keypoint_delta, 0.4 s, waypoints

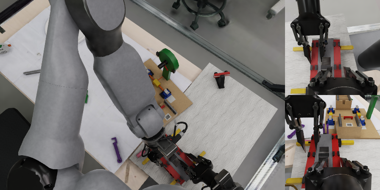R 147 963 142, -51 64 57, 75 0 67, 30. L 85 942 118, 26 93 -28, -75 1 -66, 28. Camera 1016, 0 93 37, 100 0 0

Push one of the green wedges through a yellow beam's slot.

R500500500507500507492500493 L474437486499500498505499505
